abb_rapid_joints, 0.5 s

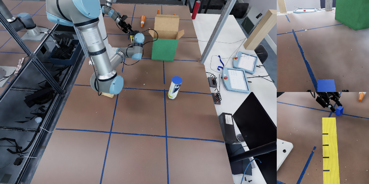R joints 26 -60 95 -42 128 -18, 302 -3 131, -21 62 -76, 94 33 0, 23. L joints 18 -74 -97 -168 -22 -61, 232 393 32, 76 -35 -55, -42 -91 0, 55. Camera 421 -1128 995, -4 57 -82, 100 7 0
T_ROB_R: MoveAbsJ [26.4,-60.3,94.9,-41.8,127.6,-18.4], vmax, fine, tool0;
T_ROB_R: g_MoveTo 23.1;
T_ROB_L: MoveAbsJ [18.2,-73.6,-96.9,-168.5,-21.9,-60.7], vmax, fine, tool0;
T_ROB_L: g_MoveTo 55.0;

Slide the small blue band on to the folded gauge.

T_ROB_R: g_MoveTo 0.0;
T_ROB_L: MoveAbsJ [15.3,-76.1,-94.8,-169.3,-24.3,-59.5], vmax, fine, tool0;
T_ROB_L: g_MoveTo 15.2;
